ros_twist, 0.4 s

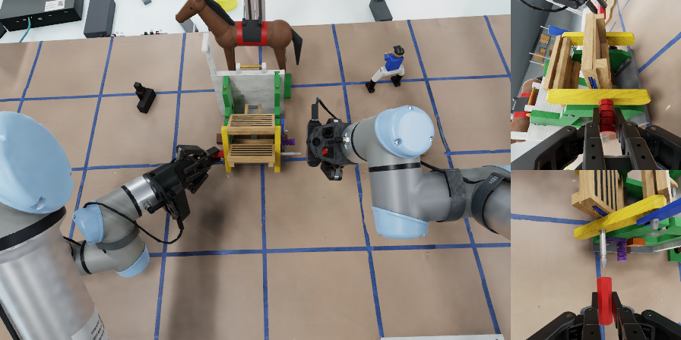R 519 -141 96, 35 26 -90, 94 -4 35, 18. L 529 110 90, 61 -73 -30, -43 2 -90, 20. Camera 175 -20 791, 40 4 -91, -2 -100 -5

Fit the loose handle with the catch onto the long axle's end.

right_twist: {linear: {x: 0.001, y: 0.009, z: -0.002}, angular: {x: -0.05, y: 0.00, z: -0.02}}
right_gripper: {position: 0.000}
left_twist: {linear: {x: 0.000, y: 0.000, z: 0.000}, angular: {x: 0.00, y: 0.00, z: 0.00}}
left_gripper: {position: 0.000}
